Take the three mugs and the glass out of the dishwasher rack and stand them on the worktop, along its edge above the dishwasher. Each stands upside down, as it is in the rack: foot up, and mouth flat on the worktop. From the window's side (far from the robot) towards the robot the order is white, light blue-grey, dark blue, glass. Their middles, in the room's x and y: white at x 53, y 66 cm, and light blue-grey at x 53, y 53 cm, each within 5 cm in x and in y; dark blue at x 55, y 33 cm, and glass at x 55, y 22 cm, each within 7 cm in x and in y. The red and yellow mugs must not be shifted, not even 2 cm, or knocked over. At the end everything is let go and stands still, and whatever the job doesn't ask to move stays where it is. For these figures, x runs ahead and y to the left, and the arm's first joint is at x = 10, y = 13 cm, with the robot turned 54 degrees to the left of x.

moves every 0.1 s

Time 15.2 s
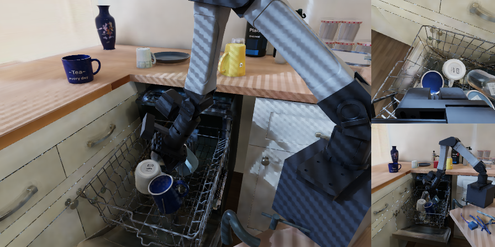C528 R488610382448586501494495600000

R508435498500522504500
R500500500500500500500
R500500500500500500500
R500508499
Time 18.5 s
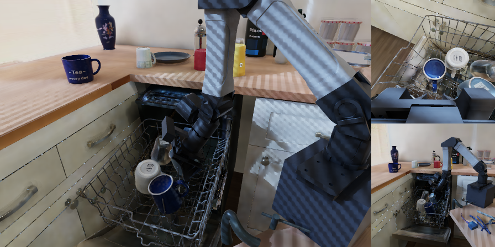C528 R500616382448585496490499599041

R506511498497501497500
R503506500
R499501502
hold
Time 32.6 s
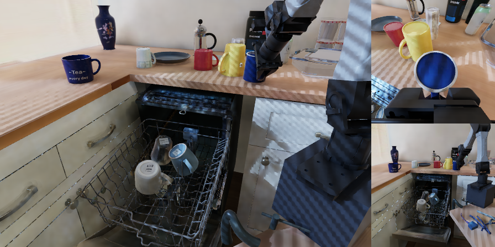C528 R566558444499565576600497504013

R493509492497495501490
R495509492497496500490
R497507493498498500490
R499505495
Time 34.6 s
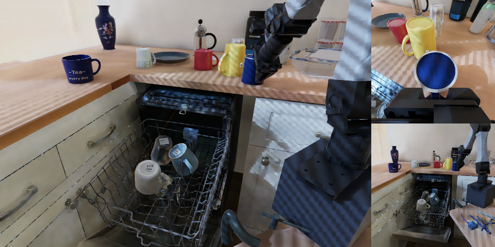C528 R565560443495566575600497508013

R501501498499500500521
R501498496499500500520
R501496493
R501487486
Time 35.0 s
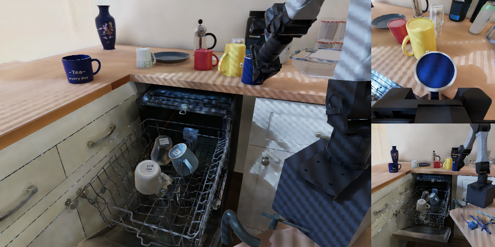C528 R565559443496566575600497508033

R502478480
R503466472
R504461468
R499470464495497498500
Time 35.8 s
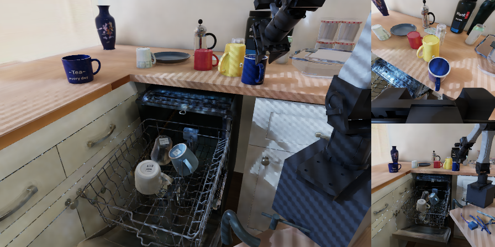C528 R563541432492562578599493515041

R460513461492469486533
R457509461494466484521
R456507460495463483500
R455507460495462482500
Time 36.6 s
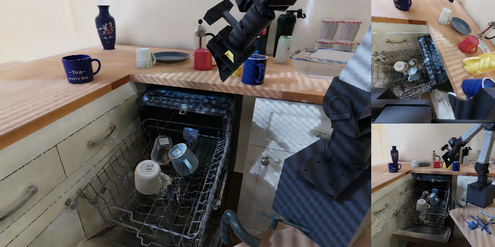C528 R533545414463571560561470573074

R451526476496464481500
R448532484496466482500
R445530492498468484500
R441530501500469486500
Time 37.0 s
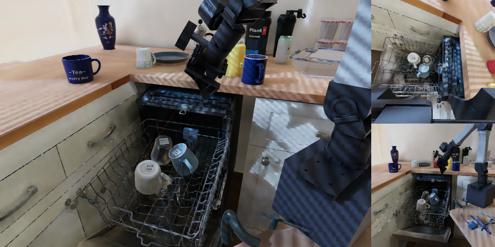C528 R517556407459580543527466590074

R438531506501470488500
R436533510501471489500
R435534511501472490500
R434533511501472491500
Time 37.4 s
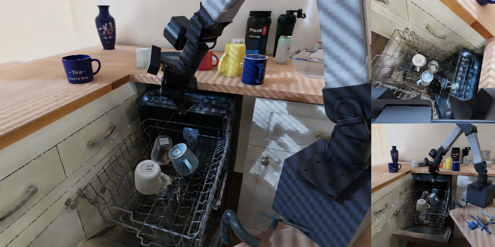C528 R495570410459586530493465593074

R437534508501472490500
R449541506500475490500
R461549504498478490500
R480554503497484491500
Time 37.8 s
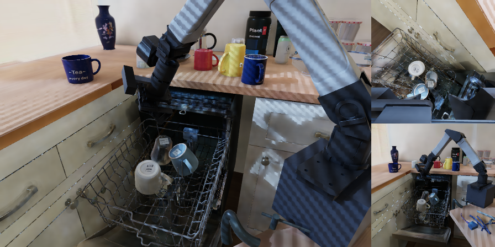C528 R477582415458588523471463588074

R493556503497488492500
R499547502497492495500
R497538506499494498500
R493523509500496501500
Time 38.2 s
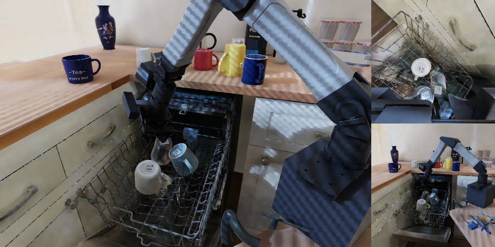C528 R479598413464592517463470588074

R490512511501497502500
R491504511501498503500
R492502510501498502500
R495503507
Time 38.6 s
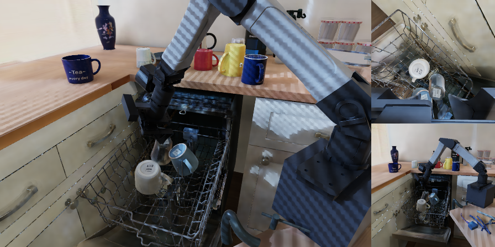C528 R477600415462591518463468587074

R497504505
R498504504
R498505504
R499504503
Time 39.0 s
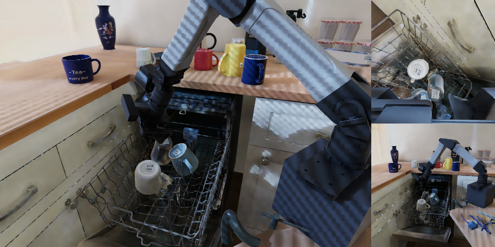C528 R476600416462591518462467586074

R500502502
R501501499
R501501498
R502501497
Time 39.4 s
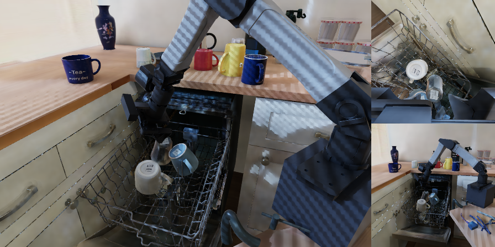C528 R476600417461590518462467586074

R503502497
R502502497
R502502498
R502501498
hold
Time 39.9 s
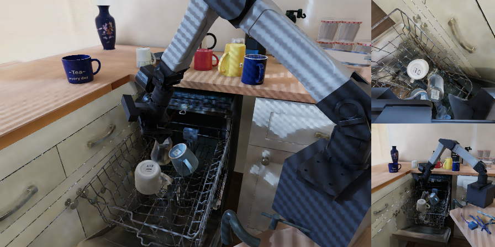C528 R476601416462591517461468586074

hold
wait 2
R499502501
R499504502
R499509504
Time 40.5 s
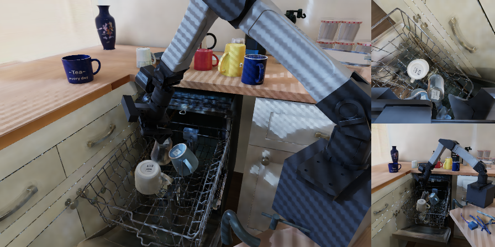C528 R476601416462591516461468587074

R499514506
R498520509
R498523512501500502500
R497523514502500503500
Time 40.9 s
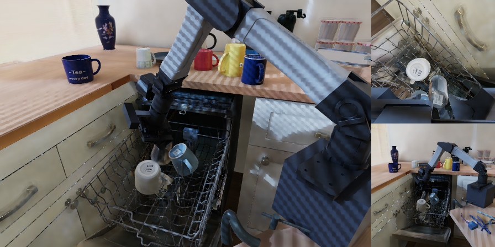C528 R477609417464592515461471587074

R496521516503500503500
R495516518503500504500
R498516520503500504500
R505514517502500503500
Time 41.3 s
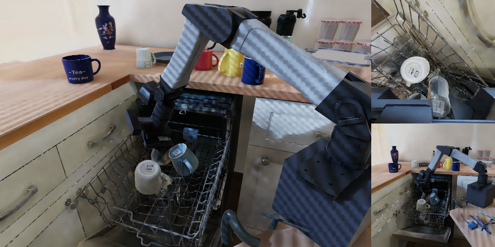C528 R477615420463592515461470587074

R506510517503500503500
R506508513502500502500
R506507510
R504505507
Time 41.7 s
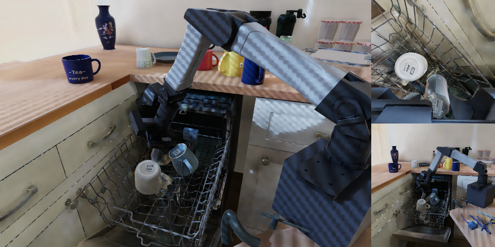C528 R479617423462591516461469587074

R501503505
R499502503
R499501503
R499501503
R499501503
R499501503
R499501502
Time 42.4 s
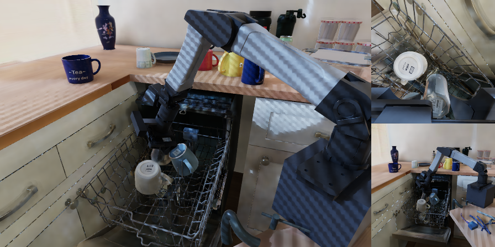C528 R480618424462591516461468587074

R499500502
R499499501
hold
hold
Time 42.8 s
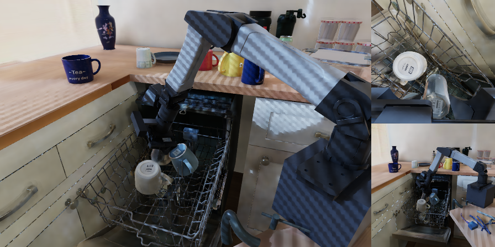C528 R479618424461591516461468586074

hold
hold
hold
hold
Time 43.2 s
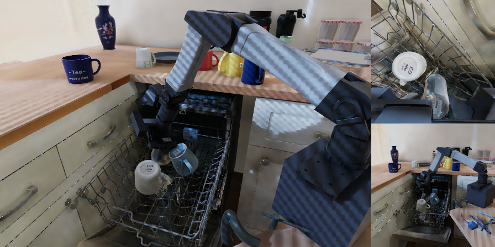C528 R479618424461590517461467586074

R501500500500500500460
R501500500500500500460
R501500499500500499460
R501500499500500499460
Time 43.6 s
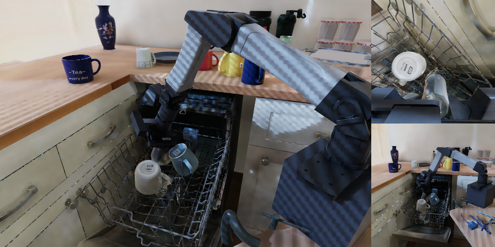C528 R479618425461590517461467586064

R499498501501500500460
R497495503
R495490506503500502490
R492484509504500503490
R492473507504500503490
R492463506504500503490
R492453504504500503490
R492443503504500502490
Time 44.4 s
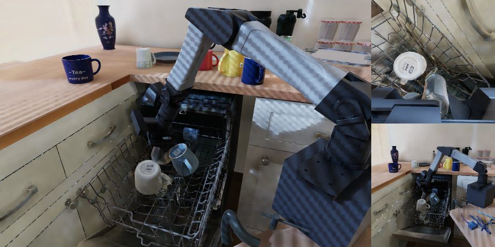C528 R479617424460590517461467586063

R492437503504500502490
R491434503504501502490
R491430498504502503490
R490427492504503503490
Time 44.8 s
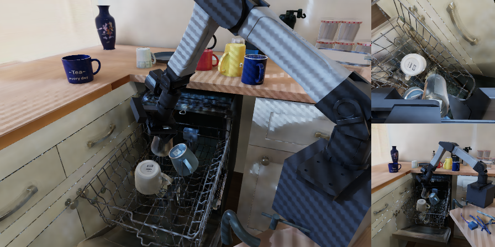C528 R480606423460590516461468586063

R497425487502510503490
R503425485501516504490
R514426485498525504490
R523429486497531504490
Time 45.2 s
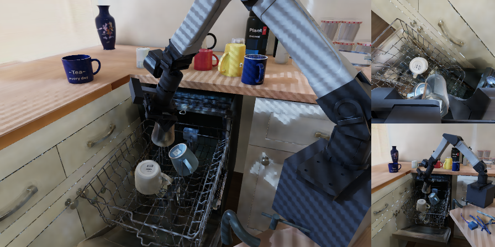C528 R483588416461590517474471592063

R529430487496536504490
R533432486495538504490
R536433486494539504490
R537434485494539504490
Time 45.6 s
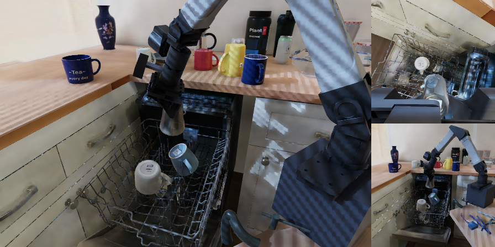C528 R491573410465591522506479598063

R544437487494540503490
R549440487493540502490
R555445489493540502490
R560449489493539501490
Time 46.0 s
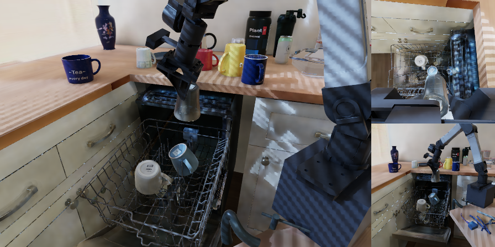C528 R503558408471592526541487590063

R566455491493537501490
R569459492493536501490
R573465496494533501490
R574469498494531501490
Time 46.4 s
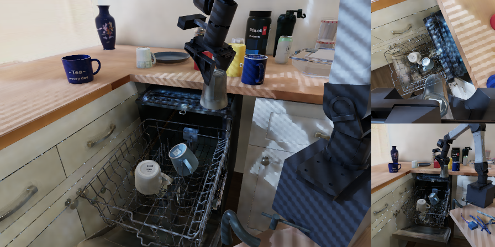C528 R524548409479594528570495571063

R575473500495528501490
R574476501495526501490
R572478501495524502490
R570478500495522503490
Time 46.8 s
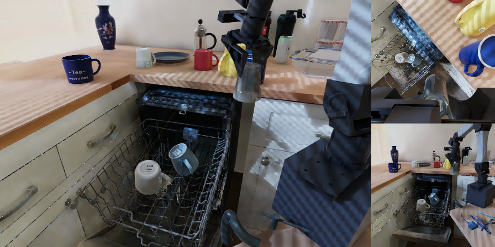C528 R550545412488596527589498546063

R567477506496520503490
R565473515498518503490
R560472532500514503490
R556478543500510502490
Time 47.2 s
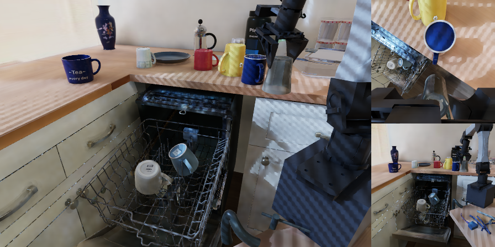C528 R573540419492596526597502523063

R545486545499506502490
R536489541498502501490
R523489534
R516487529499498501490
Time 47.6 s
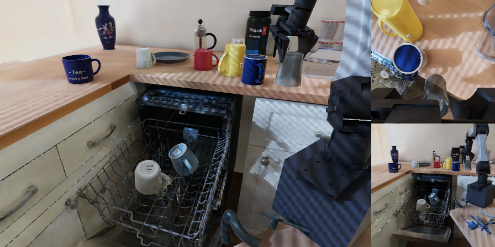C528 R587540435493596526599502517063

R508487518
R504487509
R502488500
R500489497
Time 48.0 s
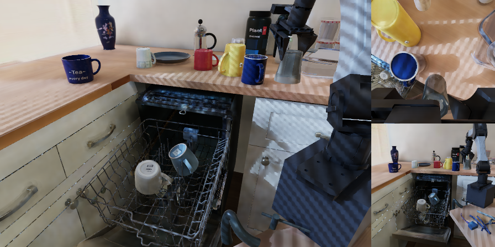C528 R588540439492597525598503518063

R499489497
R499489498
R499489500
R499489500
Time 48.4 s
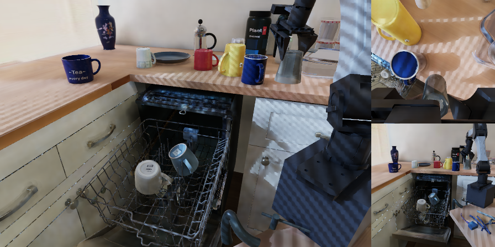C528 R588540439492597524598504519063

R500490501
R500493500
R500495499
R500498499
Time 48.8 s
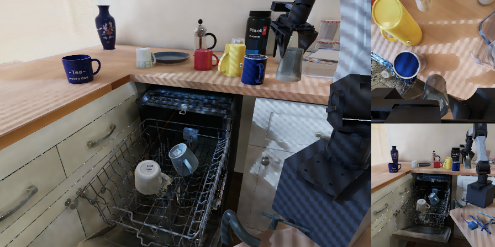C528 R588538439492597524598504519063

R500498500
R500498501
R500498501
R500498501
R500498501
R500498501
R500498501
R500498501
R500498501
R500498501
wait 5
R501500504
R503502508
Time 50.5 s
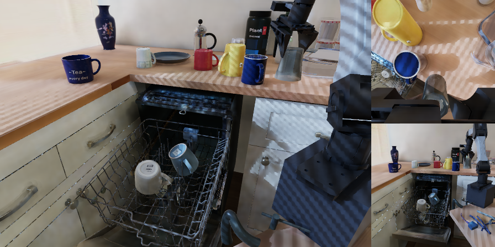C528 R588537439492596525598503519063

R505509515500501501490
R507520519
R506534513496500502490
R504543504494500502490
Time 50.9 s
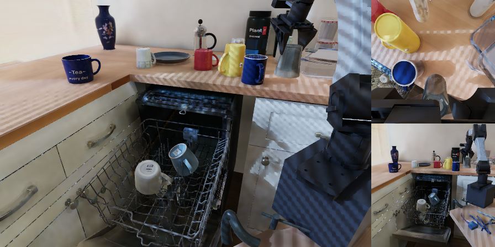C528 R590537446492595530598502519063

R501538498494500502490
R500533499496500501490
R500528499496499501490
R500526499496499501490
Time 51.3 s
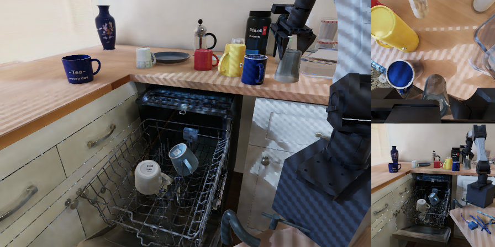C528 R590541445492596528598503518063

R499524498496499501490
R499524498496499501490
R500524498496500501490
R499521497496500501490
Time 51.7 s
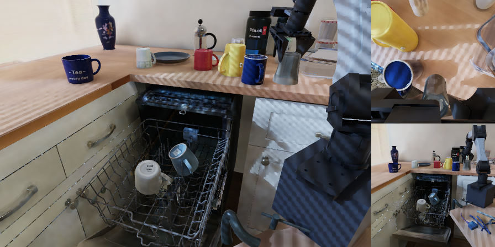C528 R590544445491596527598504519063

R500515498497500501490
R500506499
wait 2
R500503500
R500505500
R500505500
R500505500
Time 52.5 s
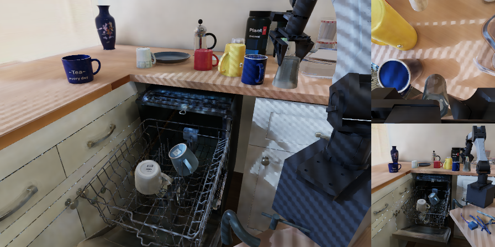C528 R590546445491596525598505519063

R500505500500500500514
R500505500500500500511
R500505500500500500511
R500503499
